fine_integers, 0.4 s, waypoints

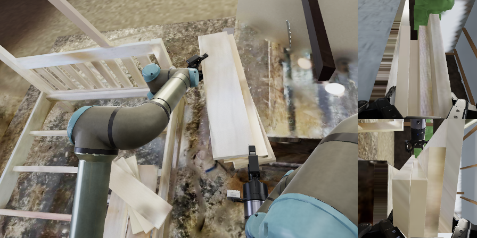R 373 -97 84, 98 -19 0, 0 0 100, 74. L 864 -29 84, 48 -88 1, -1 0 100, 74. Camera 13 11 861, 58 13 -80, -10 -97 -23
37311,-9651,8361,12881,10687,10688,7435,86450,-2881,8434,15300,3894,4008,7446

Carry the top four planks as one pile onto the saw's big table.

38748,-12685,7411,12995,10469,10528,3483,87871,-7190,7140,15369,3807,3802,3409
